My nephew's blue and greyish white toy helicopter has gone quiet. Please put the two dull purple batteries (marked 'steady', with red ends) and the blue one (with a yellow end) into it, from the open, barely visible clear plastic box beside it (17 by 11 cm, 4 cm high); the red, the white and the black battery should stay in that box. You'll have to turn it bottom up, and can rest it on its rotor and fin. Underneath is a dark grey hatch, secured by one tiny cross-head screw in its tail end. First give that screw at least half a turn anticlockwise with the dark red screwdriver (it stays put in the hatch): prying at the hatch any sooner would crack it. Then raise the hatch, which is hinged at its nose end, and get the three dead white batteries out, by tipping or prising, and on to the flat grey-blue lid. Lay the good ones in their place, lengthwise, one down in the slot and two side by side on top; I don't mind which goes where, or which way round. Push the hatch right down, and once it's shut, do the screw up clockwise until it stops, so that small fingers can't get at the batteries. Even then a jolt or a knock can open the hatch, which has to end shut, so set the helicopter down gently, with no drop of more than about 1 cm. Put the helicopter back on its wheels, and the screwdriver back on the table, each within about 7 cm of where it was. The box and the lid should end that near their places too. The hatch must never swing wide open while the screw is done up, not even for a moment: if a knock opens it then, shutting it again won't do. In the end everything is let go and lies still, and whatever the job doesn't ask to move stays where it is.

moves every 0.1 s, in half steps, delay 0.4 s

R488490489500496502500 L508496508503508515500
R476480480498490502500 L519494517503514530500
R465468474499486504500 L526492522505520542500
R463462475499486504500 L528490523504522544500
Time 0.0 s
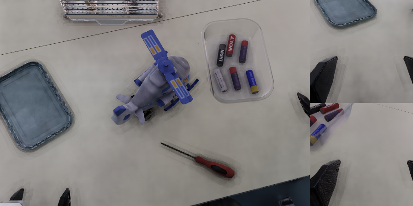C571 R579664318467542584589484543082e584637235 L452665268509548587599483499082e470636190

R461464473499486504500 L528492523504524546500
R461464473499486504500 L528492523504524546500
R461468473499484504500 L527490525506524546500
R460472470499484504500 L527488525506522545500
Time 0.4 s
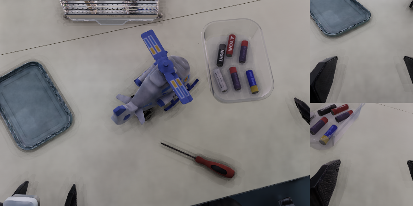C571 R576662315462544582587485548082e585636232 L455664271509547588600498491082e470636190

R458478468499484504500 L530490523506522545500
R458482468499484504500 L530490523506522545500
R456488467499484506493 L530490523506524546500
R457494465499484506493 L530490523506524546500
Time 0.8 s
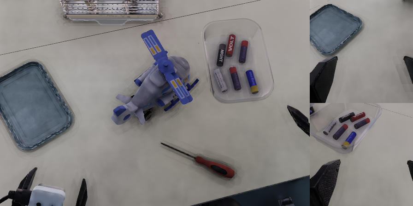C571 R569657310455544578582487555082e586634229 L460662275508547588595524479082e468636191

R455500463497484505492 L530492521504522546500
R453504465497482505495 L530492521504520544500
R453508465497482505493 L530490519504520544500
R455512463499482506495 L531492517506522545500
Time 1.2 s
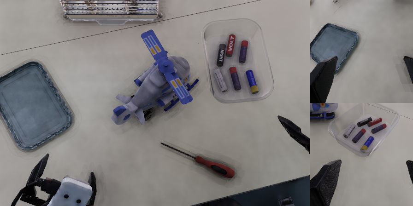C571 R563654304447544573577489563078e586633226 L464661279508546589582548468082e464636193

R455514463497482503493 L531492517506522546495
R455514463497482503495 L531492517506522546495
R455514463497482503493 L533490518506520546495
R456514461497482503495 L533490516506520545500
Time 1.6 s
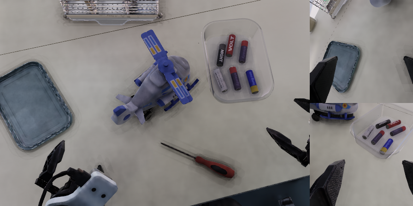C571 R555655298439543566571493570069e586632223 L470659283508545589562567460082e460637198

R455514463497482503493 L533490516506520545500
R454514461497482505495 L534490514506522546500
R454514461497484505492 L534492514506520546494e507518530
R454514461497484505495 L534490514506520546494e512520529
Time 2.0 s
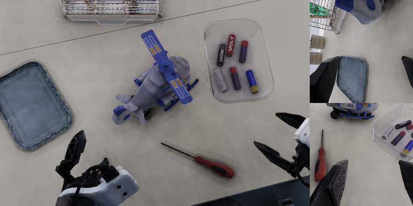C571 R548657293432543559564495577061e584632220 L475658286508544589538582456077e456638204

R455512463497484503493 L531490515507520543494
R461510466497484503495 L527490514507518541500
R466508470497486503500 L524492510505514532500
R478506479497492503500 L515492507506508520500
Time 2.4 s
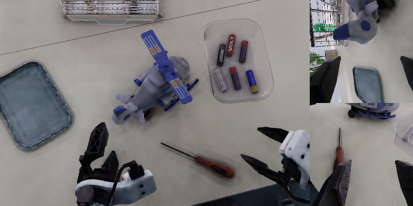C571 R542660287426542552556497583052e583632219 L482657289508544590511589456073e456641210

R482504481497494503495 L511492507505508515500
R481504483497494503495 L511492507505508515500
R479504483497494503500 L513490507504508517500
R479504483497494503500 L513492507504508517500
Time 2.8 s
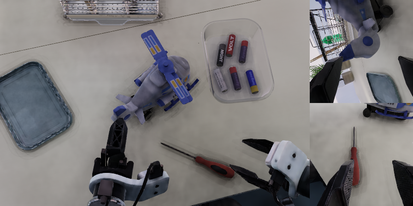C571 R536661283422542546550498587047e583632218 L486656291508543590488590458069e457643215

R479502483499494504500 L513490507507508516500
R479502483499494504500 L513492507507506516500
R485502486499494504500 L509492506506504512500
R490502490 L505492505505502507500
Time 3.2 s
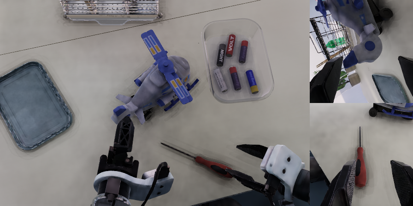C571 R534662281420542543547499588042e583632218 L488655292509544590479589459069e457643217

R494502492 L501492504
R495502493 L501492504
R495502493 L501492504
R497500495 L502492502
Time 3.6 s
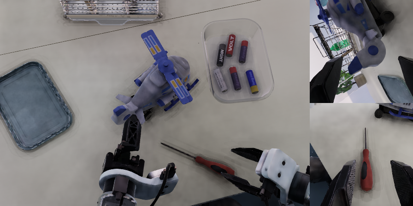C571 R532663279419541541545500589042e582633217 L490655293509543590471587461069e458644218

R497500497 L500494502
L500496502
hold
hold
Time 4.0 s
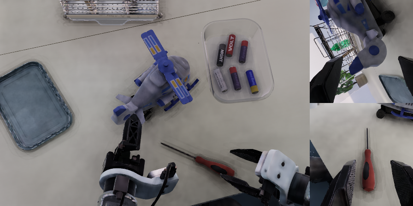C571 R532663279418541540544500590042e582633217 L490655293509543590470587461069e458644219

hold
hold
R489514504 L504514519503492503500
R476528507 L509528541507484506500
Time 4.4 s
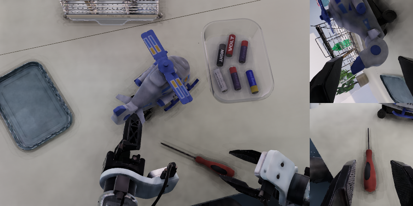C571 R531663278418541540544501590042e582633217 L490654293508542590470588462069e459645219

R471540510 L509536551508478510500
R474540506498498498500 L502536546505478513500
R483530504 L499526531504484511500
R491526502 L498520526504486509500
R496522501 L497516524505486507500e515502534
R498520502 L499512524505486507500e514500538
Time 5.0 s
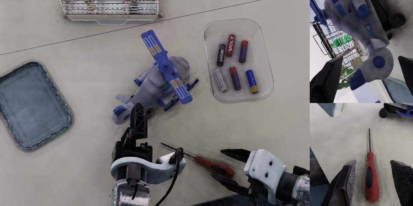C571 R527667280417540540544501590042e580636219 L492658300499538592471588463069e465648223

R498512502 L499512514501492504500
R498510502 L498514508499492504500
R500508502 L499508512502494502500
R500510502 L500506516503492503500e508496528
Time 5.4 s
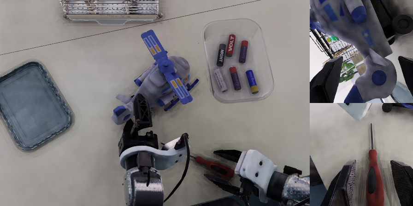C571 R526671280417541539543501590042e579638221 L491660305489535593470588464069e471650228

R500510500 L498504518503492505500e505494534
R500510500 L501510515502492502500
R500508502 L501514506498494502500
R500504502 L503506503
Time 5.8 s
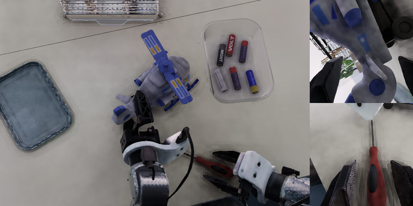C571 R526672280418541539543501590042e578638221 L491662307484534593470588463069e472650231

hold
hold
L503498503
L503498503
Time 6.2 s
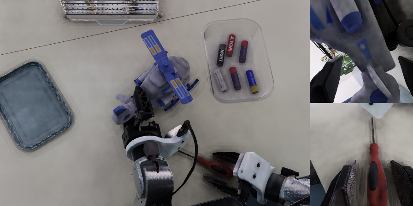C571 R526674280418541539543501590042e578638221 L490663310479532592470588462069e473649235

hold
hold
hold
R500502500500500500460 L500500500500500500460
R500502500500500500460 L500500500500500500460
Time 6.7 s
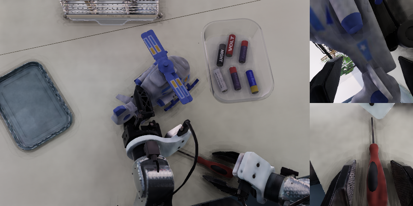C571 R525674280417541539543501590042e578638221 L491663310479532592470588462069e473649236

R500500500500500500472 L500504498498500500460
R500500500498500500483 L501508496496500499460
R500500500498500500483 L501508496496500499460
R500500500498500500483 L501506496498500500460
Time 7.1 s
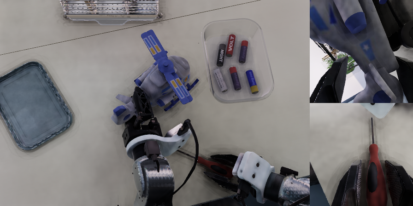C571 R525674280417541539543501590023e578638221 L491662310479531593470588464048e473649236

L501506496
L500506498
L500504498
L500506498
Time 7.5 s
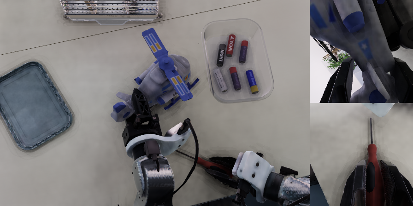C571 R525674280417541539543501590018e578639221 L491662310479530593470588464041e473649236

L498504498
L498504500
hold
hold
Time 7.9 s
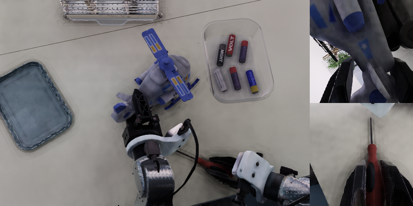C571 R525674280418541539543501590018e578639221 L491662310479530593470589464041e473649236

R508478500495500503490 L495472503
R514456501490500506490 L493442505
R518434504488500509490 L490422510501506488490
R515422507487500513490 L484410517508508473490e450472532
R514424511480500516490 L484416523518510459490e448472523
R513428515475500519490 L491434523517512451490
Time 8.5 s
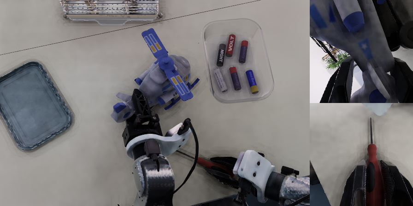C571 R526673280418542538543504590018e579638221 L491662310479533592470587461041e472649236

R508438520471500520490 L489454520516512448490
R507446522469500520490 L484448523518512449490
R505454522469500520490 L484448525517512451490
R505460522469500520490 L482446525517510451490
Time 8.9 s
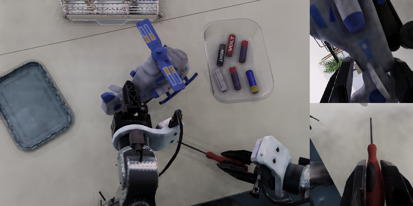C571 R529662281415541533542516589018e583635224 L488654311489540591478589459041e464645239

R504464526467500519490 L482444527519510451490
R502464527467500517490 L480444526519510451490
R498466528467502519490 L477444528519510453490
R495468530467502519490 L474446525517508453490
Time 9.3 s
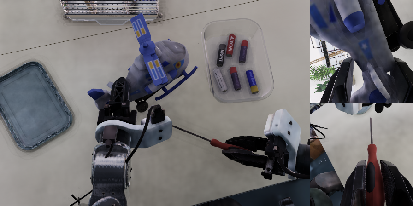C571 R530653284410537525538536585018e585635232 L487653312508540591501591459041e458643236

R492468533467502519490 L474446525517508453490
R490468535467500517490 L474444525517508453490
R486470534467500517490 L474446525517508455490
R484472533467500517490 L472448524517508455490
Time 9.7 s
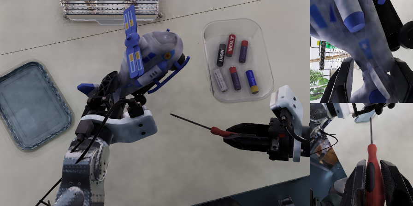C571 R529647288407532517533556576018e585636242 L485650314526534590523589460041e455642232

R478472534467500519490 L470448524515508452490
R475470535467500519490e488482553 L470444524515508452490
R471468536467498519490e488476553 L472442524515508452490
R466464539469498520490 L474444525515508452490
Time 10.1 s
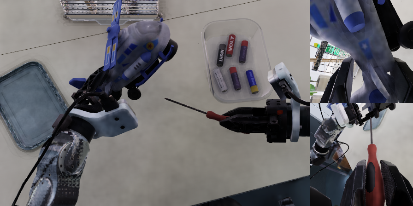C571 R527642293404526510526572564018e583636253 L483648316541524588542580458041e454641231

R460464538471500520490 L474446523517508455490
R466470533476500517490 L473448520515506460490
R473472529481500512490e488478534 L475452519514502466490
R483478521490500508490e503474521 L480456516512498476490
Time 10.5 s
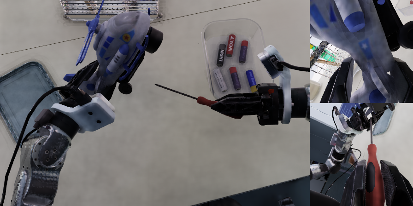C571 R522638299402519505519585549018e580633262 L480645318552512584558567454041e454641233

R485478519492502508490 L482456516513498480490
R481476520493502511490 L482456516512498482490
R482472523495502511490 L482456516512498482490
R483474521496500509490 L482458516512498482490
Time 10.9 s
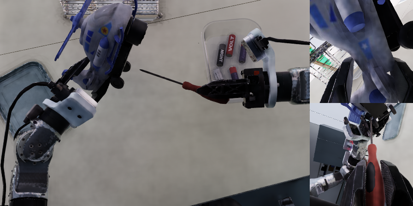C571 R517635303401513501512592536018e575632269 L478643319559499581568555451041e456641237

R485476519496500509490 L484458517512498484490
R485476519496500509490e494484517 L484458517512498482490
R486476517496502509490e497484514 L482460514512498484490
R491478514498502508490 L484460515511496488490
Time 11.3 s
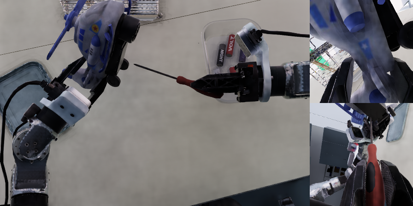C571 R514634305401510500510595531018e574629271 L477643320560494580571549450041e457641239

R493478513503502507490 L487462513510494492490
R497480512505502505490 L489462514509494496490
R497478512505504505490 L489462514509494496490
R497478512505504505490 L489464514509494496490
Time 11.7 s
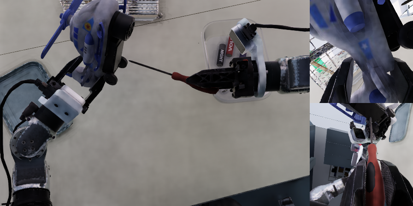C571 R512633306400509499508596526018e573628273 L477642320561489578573545449041e458641241

R497478512505502505490 L490472510509494496490
R498480510505502505490 L494482507506496499490
R500490508 L497490503
R501498504 L500494502
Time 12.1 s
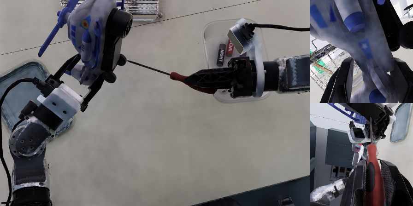C571 R512633306400508499508596525018e573628274 L476640321561488578574544450041e458641242

hold
hold
hold
hold
